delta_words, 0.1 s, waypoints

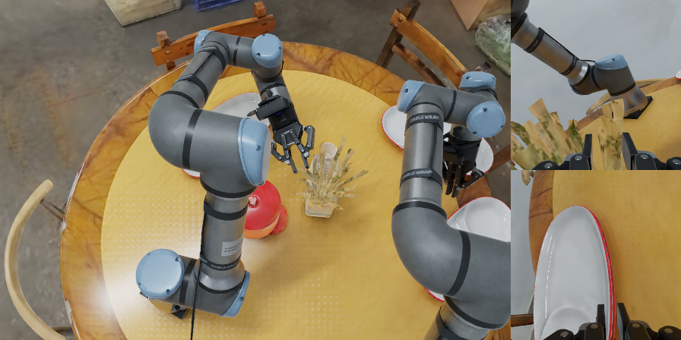R 530 1175 387, 2 78 -63, -61 51 61, 14. L 115 1092 427, 30 8 -95, -88 42 -25, 30. Camera 1316, 0 93 36, 100 0 0

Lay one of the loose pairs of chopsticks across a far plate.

R tipaway 0 close 1 L right 1 near 1 tipaway 0 close 30
